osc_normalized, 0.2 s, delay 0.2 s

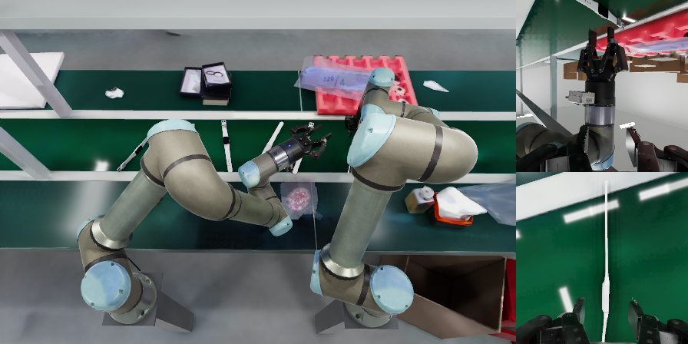R 619 -420 66, 1 0 -100, 32 95 0, 50. L 502 -243 236, 58 -82 0, 82 58 0, 43. Camera -161 -36 1083, 51 1 -86, 1 -100 -1

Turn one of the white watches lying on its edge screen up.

[-0.003, 0.001, -0.001, 0.000, 0.000, 0.000, -0.15, 0.000, 0.000, 0.000, 0.000, 0.000, 0.000, -0.01]
